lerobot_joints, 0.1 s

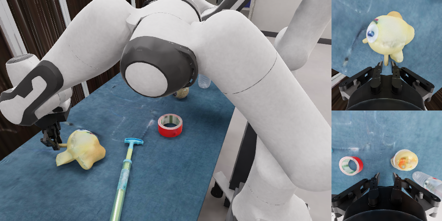R joints 1 -15 8 -157 0 143 -42, 388 -199 165, 2 -3 -100, 9 -100 3, 40. L joints 19 44 -18 -89 16 130 100, 702 306 79, 0 0 -100, -51 86 0, 27. Camera 118 671 662, 31 -73 -61, -92 -39 0
{"right_j1.pos": 1.1, "right_j2.pos": -15.4, "right_j3.pos": 7.6, "right_j4.pos": -157.0, "right_j5.pos": 0.4, "right_j6.pos": 142.8, "right_j7.pos": -41.9, "right_grip.pos": 47, "left_j1.pos": 19.4, "left_j2.pos": 43.7, "left_j3.pos": -18.0, "left_j4.pos": -88.6, "left_j5.pos": 16.0, "left_j6.pos": 129.6, "left_j7.pos": 99.6, "left_grip.pos": 32}

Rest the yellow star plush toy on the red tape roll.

{"right_j1.pos": 1.5, "right_j2.pos": -15.2, "right_j3.pos": 7.0, "right_j4.pos": -157.5, "right_j5.pos": 3.1, "right_j6.pos": 142.3, "right_j7.pos": -45.1, "right_grip.pos": 47, "left_j1.pos": 19.4, "left_j2.pos": 43.7, "left_j3.pos": -18.1, "left_j4.pos": -88.6, "left_j5.pos": 16.0, "left_j6.pos": 129.6, "left_j7.pos": 99.6, "left_grip.pos": 31}
